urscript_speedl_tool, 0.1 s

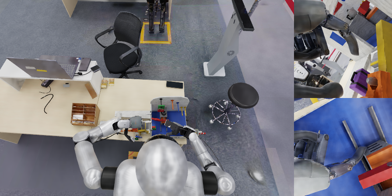R 138 1200 366, -67 65 -37, -11 40 91, 77, tips 52 98 120, 45 193 110, 15 109 55, -1 115 59, -24 114 57. L -84 1182 410, 6 83 55, -100 5 3, 47, tips 44 -115 100, 45 -160 130, 17 -105 64, 1 -110 63, -23 -110 63. Camera 1316, -1 88 47, 100 1 0

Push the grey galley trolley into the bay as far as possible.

speedl(in_tool([-0.001, 0.017, -0.014, -0.02, 0.04, 0.05]), a=5) # right
rq_move(34) # right
set_thumb([0.000, 0.000, 0.000]) # right
set_index([0.000, 0.000, 0.000]) # right
set_middle([0.000, 0.000, 0.000]) # right
set_ring([0.000, 0.000, 0.000]) # right
set_little([0.000, 0.000, 0.000]) # right
speedl(in_tool([0.000, 0.000, 0.000, 0.00, 0.00, 0.00]), a=5) # left
rq_move(118) # left
set_thumb([0.000, 0.000, 0.000]) # left
set_index([0.000, 0.000, 0.000]) # left
set_middle([0.000, 0.000, 0.000]) # left
set_ring([0.000, 0.000, 0.000]) # left
set_little([0.000, 0.000, 0.000]) # left
